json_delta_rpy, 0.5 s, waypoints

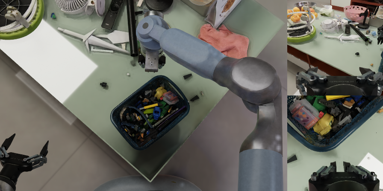R 542 -44 35, -6 0 -100, 10 100 0, 19. L 292 333 206, 78 -22 -59, -25 -97 3, 103. Camera 127 4 1285, 25 -1 -97, -5 -100 0

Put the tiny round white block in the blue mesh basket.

{"right": {"position": {"x": 0.3, "y": 63.6, "z": 5.8}, "rotation": {"roll": -0.6, "pitch": -8.2, "yaw": 7.6}, "grip": 0.19}}
